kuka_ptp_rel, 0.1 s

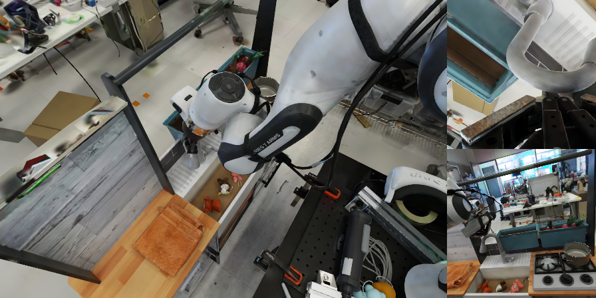R joints -7 45 5 -106 -30 178 -18, 731 12 199, 45 1 -89, -61 74 -30, 0. Camera 369 302 841, 32 -44 -84, -80 -59 0

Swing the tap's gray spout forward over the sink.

PTP_REL {A1 0.01, A2 -0.53, A3 -0.36, A4 -1.08, A5 -0.12, A6 0.64, A7 0.02}
GRIP(0.0)
